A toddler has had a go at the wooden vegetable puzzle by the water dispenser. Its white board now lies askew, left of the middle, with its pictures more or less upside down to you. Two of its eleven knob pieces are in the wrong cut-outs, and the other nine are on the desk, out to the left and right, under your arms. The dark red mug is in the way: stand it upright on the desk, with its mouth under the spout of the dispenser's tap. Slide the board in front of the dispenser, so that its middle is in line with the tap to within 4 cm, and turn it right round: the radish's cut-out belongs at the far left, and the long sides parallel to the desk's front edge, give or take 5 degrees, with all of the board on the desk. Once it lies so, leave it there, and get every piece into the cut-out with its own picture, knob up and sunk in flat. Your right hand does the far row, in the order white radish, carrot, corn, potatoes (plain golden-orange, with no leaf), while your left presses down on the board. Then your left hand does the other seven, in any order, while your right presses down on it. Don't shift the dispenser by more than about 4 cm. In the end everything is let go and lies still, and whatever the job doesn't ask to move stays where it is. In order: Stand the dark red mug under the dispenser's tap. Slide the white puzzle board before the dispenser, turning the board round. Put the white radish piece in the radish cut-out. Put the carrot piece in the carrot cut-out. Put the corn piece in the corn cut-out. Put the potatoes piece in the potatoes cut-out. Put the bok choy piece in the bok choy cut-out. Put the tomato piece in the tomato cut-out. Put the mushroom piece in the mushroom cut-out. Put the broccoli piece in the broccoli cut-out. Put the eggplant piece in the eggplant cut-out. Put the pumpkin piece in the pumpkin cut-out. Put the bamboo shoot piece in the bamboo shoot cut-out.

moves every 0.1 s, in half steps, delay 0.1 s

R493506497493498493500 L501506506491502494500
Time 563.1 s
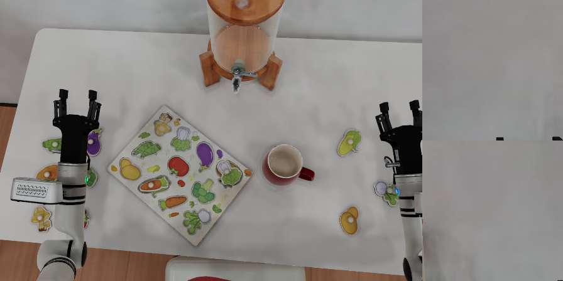C573 R590667317492484598599512510060e586630218 L425656322508474596599489489060e433632219

R487510494484498489500 L500512510479502488500
R480518482469496480500 L498528509461502479500
R475528476459492469500 L496540511447502470500
R465530468455484468500 L493542505441496469500
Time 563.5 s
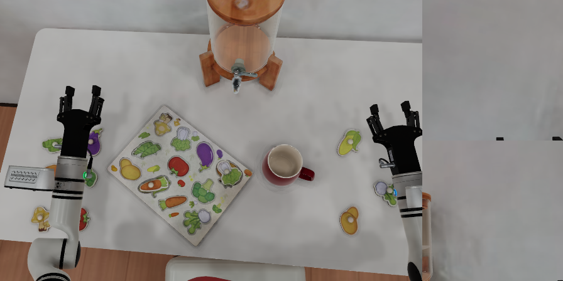C573 R585669316488501599599501512060e596626204 L427659325509493599595472489060e432632205

R464532464453482467500 L487542498439492469500
R462528463455478466495 L487540488439490469500e393448484
R459528459455474470495 L487536484439488471500
R459526455458468472495 L491532475439484469495
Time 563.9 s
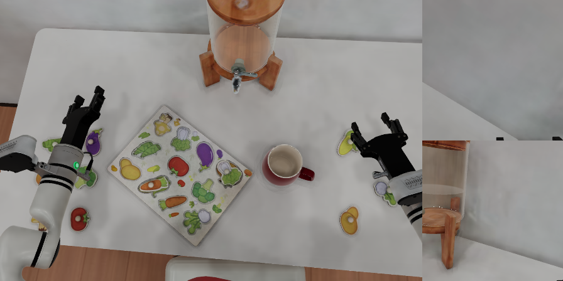C573 R576676310478537590594483530057e605616192 L427668325507534594584447513060e417624197

R456522454458464474500 L495524473440482473495
R456518454460460475500 L495518464440478475500
R454512454463456477500 L496512458440474477500
R460508453466454480500 L497504452441470481500
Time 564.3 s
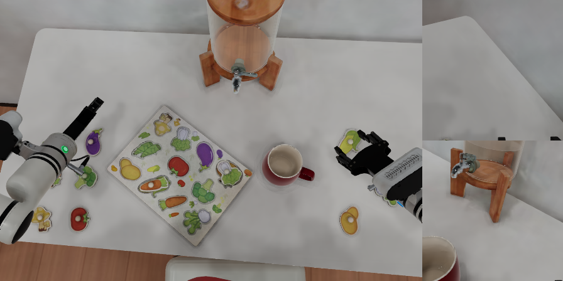C573 R566681299466566567579482559054e617605201 L426674317505571571566444551056e401613210

R461502455468452484500 L498498447442470483500
R465496456471452487495 L499488445444466485500
R466490464472454493495 L497482442443462489500
R476486482481470498500 L498476439444464495495e513448595
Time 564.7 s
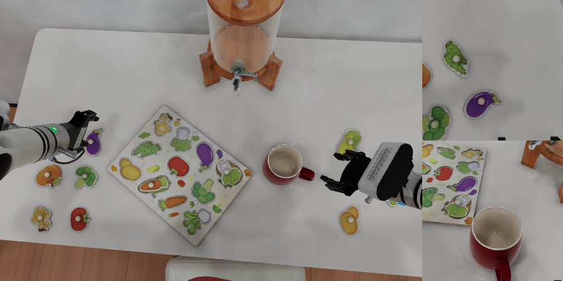C573 R557684286455583533550493586051e624585226 L425674305503593535541467585056e398604230

R478488490486482501500 L497468442446466496495
R489498488492490500500 L496470458461474499500
R495500497 L499476472476482501500
L501486485488492500500
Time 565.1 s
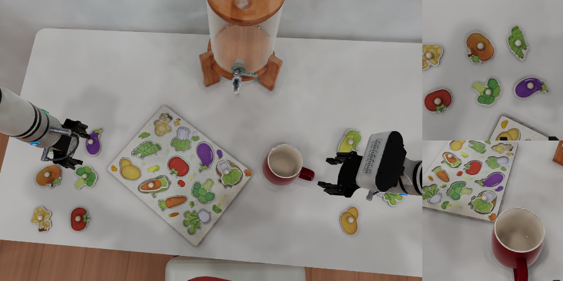C573 R554682284453586521540500592050e622580235 L424669294500600503519497598051e401596245

L499494496
hold
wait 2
R491510504 L512506498500494500500
R481522506500498502500 L524514497500488500500
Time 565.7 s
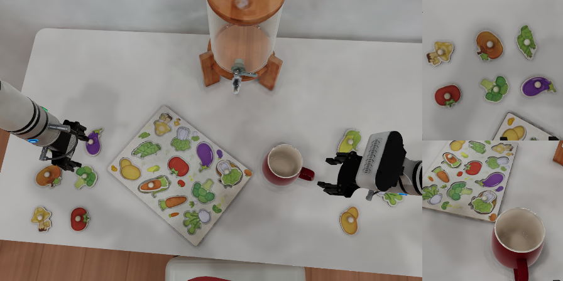C573 R554683284452586521540500592050e622581235 L425668293500600500516500599051e403595247

R467538509 L550530494500480500500
R460552512500498502500 L567542491500470500500
R460550512 L593554488500464498500
R465544511 L608560487500456498500
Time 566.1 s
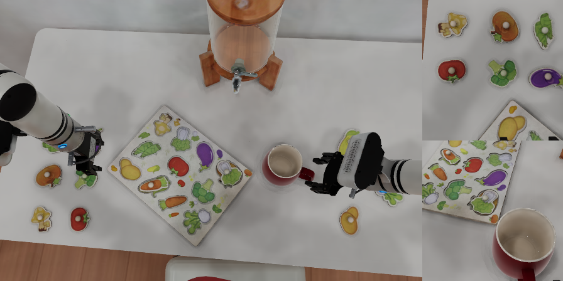C573 R548691286452585520539500592049e618588239 L434675291499600500494500600051e408601248

R477532507 L617564485502456498500
R483522505 L615564485502456498500
R491512504502498500460 L615564483500456498500
R496504501502498500460 L613564484500456498500
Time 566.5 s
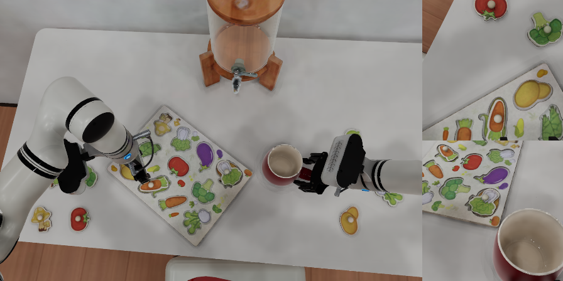C573 R544697287451585520538500592043e615594241 L456688289499600500458499591051e421612250

R500500500500500500465 L601556484500462498500
R500498500500500500484 L587548487500468498500
R500500500500500500487 L561532490500478500500
R500500500500500500487 L543520491500488500500
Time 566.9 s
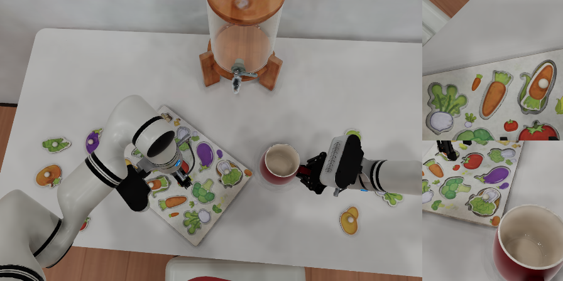C573 R544697287451585520538500593015e615594242 L473698286500600500434500575051e436619250

R500498500500500500487 L520510498
L510504500e499494506
Le493494505
hold
